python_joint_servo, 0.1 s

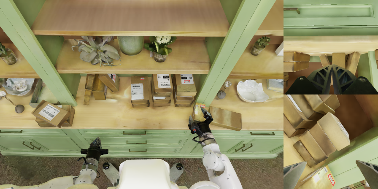R joints 49 52 -75 -126 -16 11 4, 465 -314 152, 97 8 -22, 23 -55 80, 86. L joints 62 -2 11 -135 131 30 -59, 347 266 72, 91 -2 -40, 2 100 1, 0. Camera -3 3 1085, 54 0 -84, -1 -100 -1
right.servo_j([0.863, 0.905, -1.312, -2.192, -0.280, 0.185, 0.077])
right.gripper.move(0.086)
left.servo_j([1.074, -0.035, 0.188, -2.360, 2.284, 0.519, -1.029])
left.gripper.move(0.000)

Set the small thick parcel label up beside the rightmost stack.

right.servo_j([0.805, 1.033, -1.347, -2.208, -0.247, 0.152, -0.012])
